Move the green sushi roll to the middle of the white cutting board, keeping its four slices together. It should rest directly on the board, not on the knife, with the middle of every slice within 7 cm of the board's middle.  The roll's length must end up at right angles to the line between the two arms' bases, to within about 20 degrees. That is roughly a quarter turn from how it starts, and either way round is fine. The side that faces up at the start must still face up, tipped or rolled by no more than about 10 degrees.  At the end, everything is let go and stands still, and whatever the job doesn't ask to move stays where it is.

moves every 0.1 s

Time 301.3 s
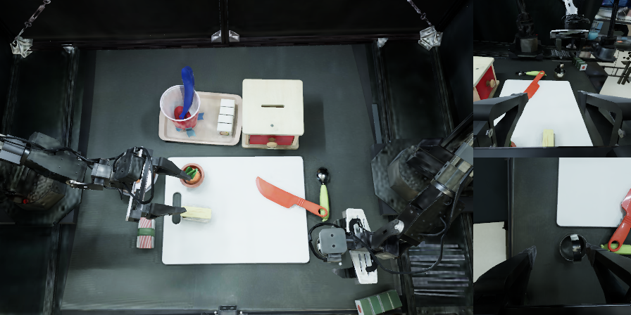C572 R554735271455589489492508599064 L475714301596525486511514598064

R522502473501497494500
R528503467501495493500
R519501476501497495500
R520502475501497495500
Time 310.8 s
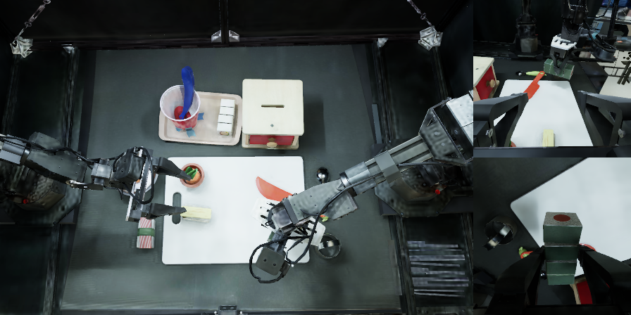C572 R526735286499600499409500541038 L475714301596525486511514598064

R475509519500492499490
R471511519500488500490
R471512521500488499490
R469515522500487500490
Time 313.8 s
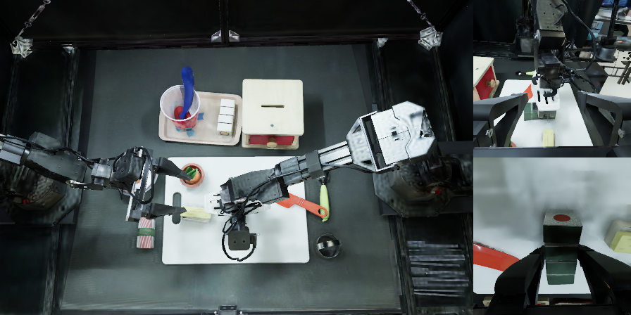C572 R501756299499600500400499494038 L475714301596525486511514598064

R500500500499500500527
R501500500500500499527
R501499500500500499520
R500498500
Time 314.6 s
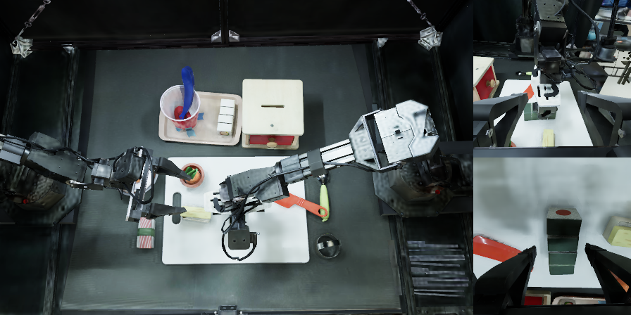C572 R502751299502600500400502494063 L475714301596525486511514598064

R502450499
R503448499
R503464498
R501480498
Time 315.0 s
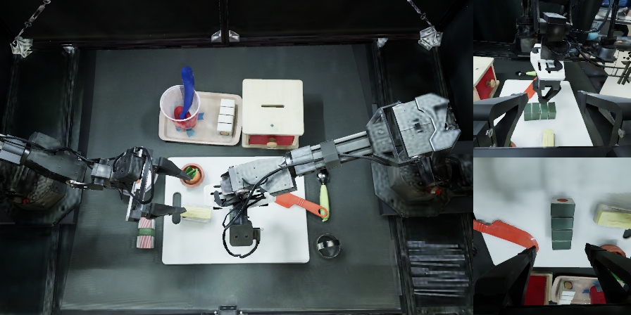C572 R503738300501600500400501494063 L475714301596525486511514598064

R500492498
R499495498
R499494498
R499496498
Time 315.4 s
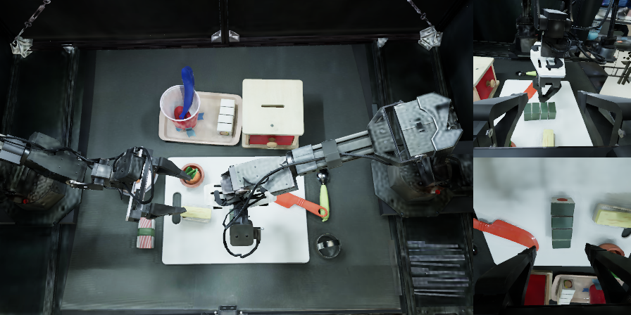C572 R503736300501600500400501494063 L475714301596525486511514598064

R499497498
hold
hold
hold
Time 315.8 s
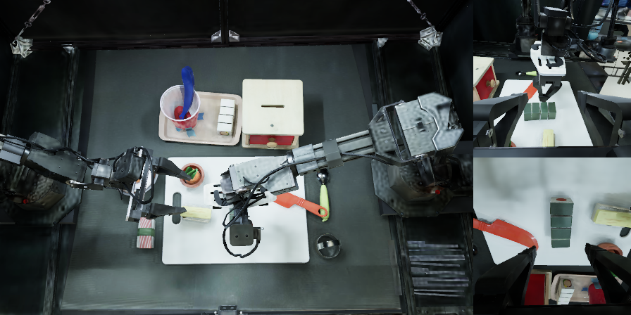C572 R503736299500600500400500494063 L475714301596525486511514598064

hold
hold
hold
hold
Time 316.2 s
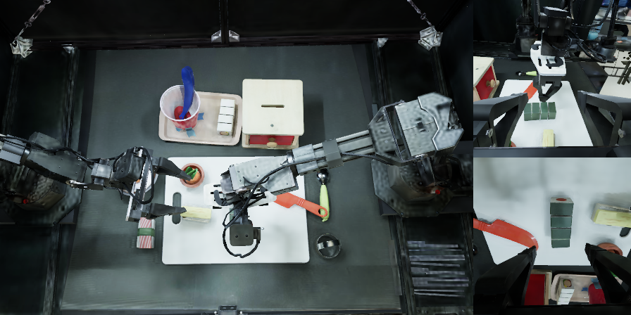C572 R503736299500600500400500494063 L475714301596525486511514598064

hold
hold
hold
hold
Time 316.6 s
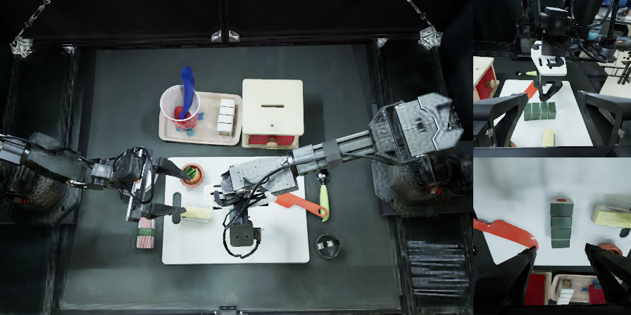C572 R503736299500600500400500494063 L475714301596525486511514598064

hold
hold
hold
hold
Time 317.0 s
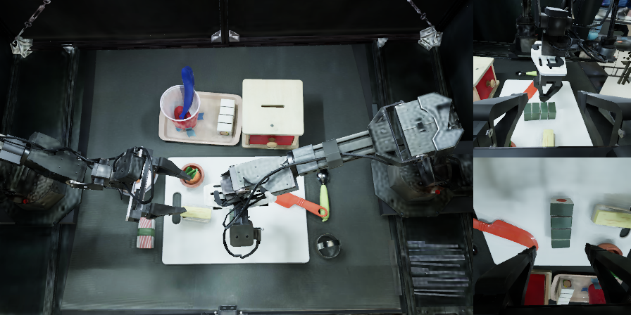C572 R503736299500600500400500494063 L475714301596525486511514598064

done
